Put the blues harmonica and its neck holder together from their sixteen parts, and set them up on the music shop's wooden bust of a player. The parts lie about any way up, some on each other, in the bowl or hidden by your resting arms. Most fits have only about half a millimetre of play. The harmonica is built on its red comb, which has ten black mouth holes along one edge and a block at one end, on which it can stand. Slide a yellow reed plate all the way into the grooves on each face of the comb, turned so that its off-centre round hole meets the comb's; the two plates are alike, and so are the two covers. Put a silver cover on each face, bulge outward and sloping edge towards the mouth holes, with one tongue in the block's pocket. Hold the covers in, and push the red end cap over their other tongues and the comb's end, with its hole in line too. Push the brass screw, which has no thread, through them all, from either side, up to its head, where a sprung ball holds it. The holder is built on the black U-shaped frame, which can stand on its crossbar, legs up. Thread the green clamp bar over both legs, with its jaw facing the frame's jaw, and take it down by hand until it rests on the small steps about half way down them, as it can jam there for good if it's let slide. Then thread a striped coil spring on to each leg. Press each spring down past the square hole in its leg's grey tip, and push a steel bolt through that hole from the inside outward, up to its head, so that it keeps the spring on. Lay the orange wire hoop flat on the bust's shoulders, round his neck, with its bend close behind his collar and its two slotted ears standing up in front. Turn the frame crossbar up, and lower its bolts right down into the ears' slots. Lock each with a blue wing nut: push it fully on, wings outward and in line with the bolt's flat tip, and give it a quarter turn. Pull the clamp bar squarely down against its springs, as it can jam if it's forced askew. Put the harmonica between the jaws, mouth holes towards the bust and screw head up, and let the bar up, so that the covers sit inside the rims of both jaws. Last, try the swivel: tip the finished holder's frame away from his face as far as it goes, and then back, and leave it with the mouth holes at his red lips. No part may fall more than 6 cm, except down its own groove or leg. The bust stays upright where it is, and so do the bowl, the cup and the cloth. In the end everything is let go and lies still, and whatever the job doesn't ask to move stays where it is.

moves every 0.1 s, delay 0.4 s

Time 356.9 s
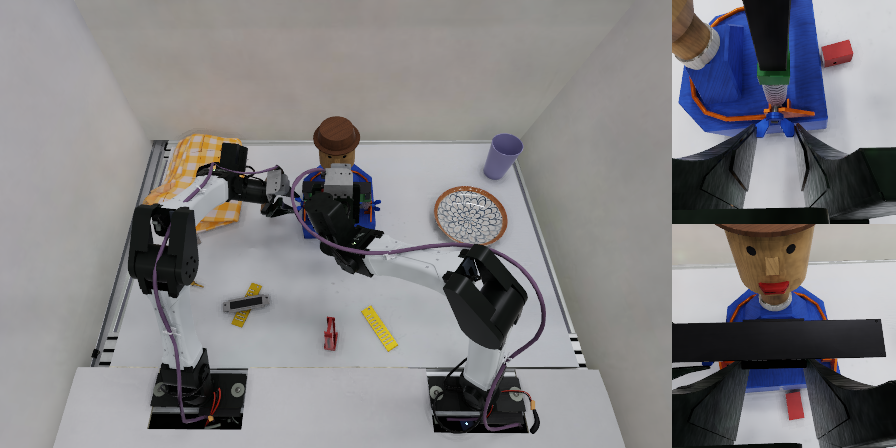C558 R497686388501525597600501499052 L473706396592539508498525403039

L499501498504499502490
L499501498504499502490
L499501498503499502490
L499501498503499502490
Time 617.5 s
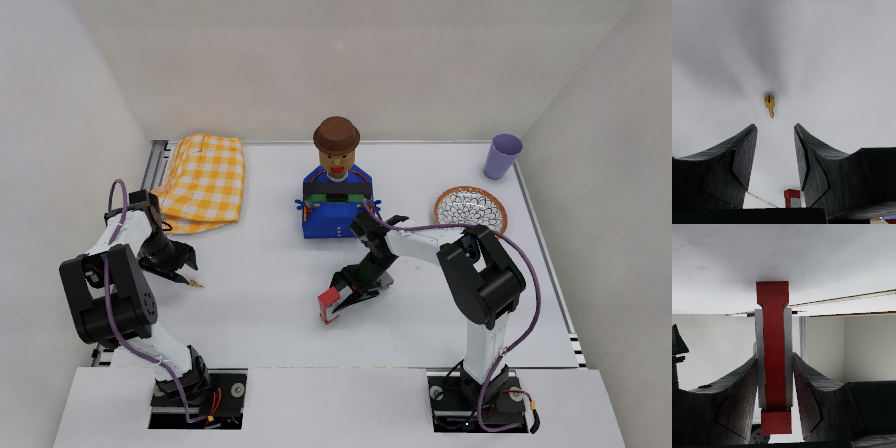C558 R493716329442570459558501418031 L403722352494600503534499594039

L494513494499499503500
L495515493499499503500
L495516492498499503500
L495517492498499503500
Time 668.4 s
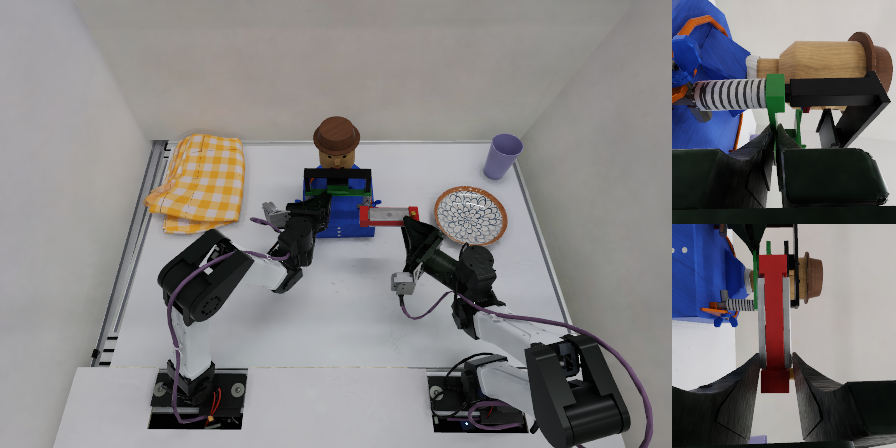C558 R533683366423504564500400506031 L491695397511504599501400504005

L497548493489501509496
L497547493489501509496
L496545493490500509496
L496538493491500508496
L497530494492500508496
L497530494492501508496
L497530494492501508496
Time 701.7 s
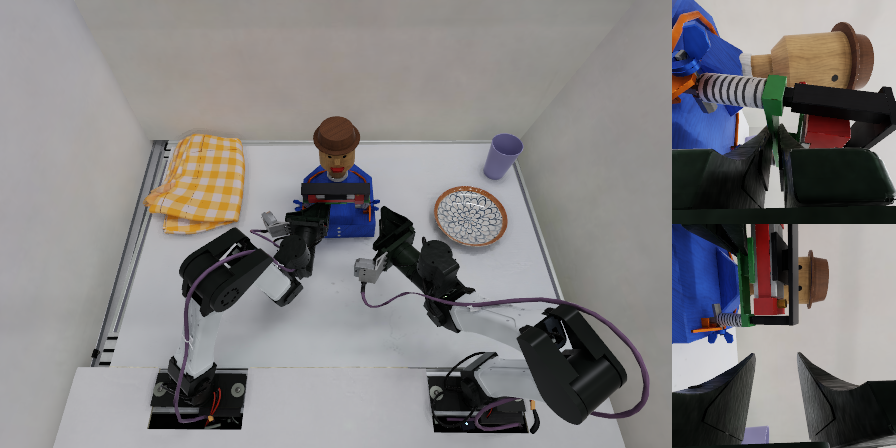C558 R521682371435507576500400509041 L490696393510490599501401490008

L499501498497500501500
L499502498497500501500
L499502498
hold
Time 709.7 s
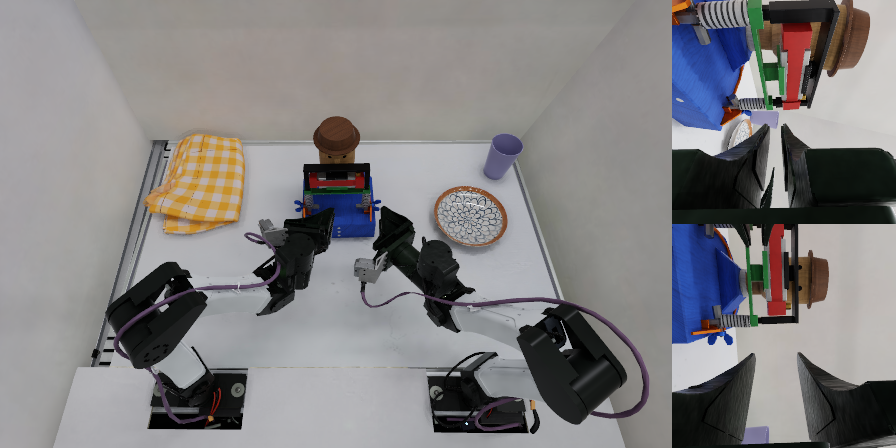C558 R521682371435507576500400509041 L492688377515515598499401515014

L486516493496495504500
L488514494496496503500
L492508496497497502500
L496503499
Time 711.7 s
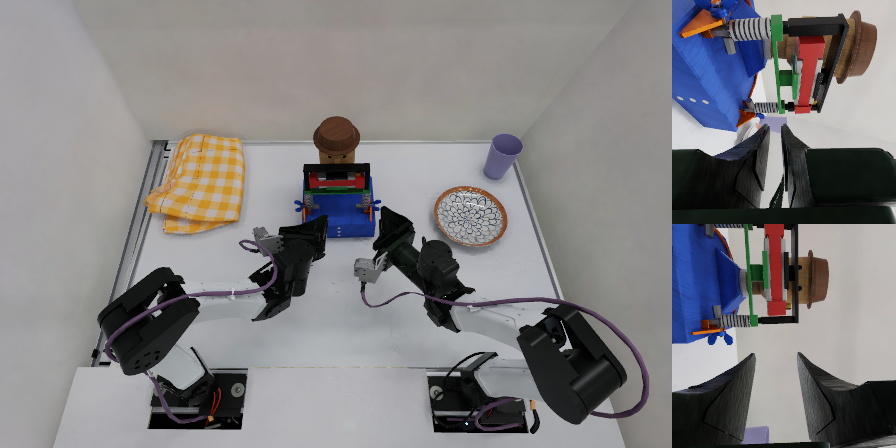C558 R521682371435507576500400509041 L488691375510519598502402519014

done
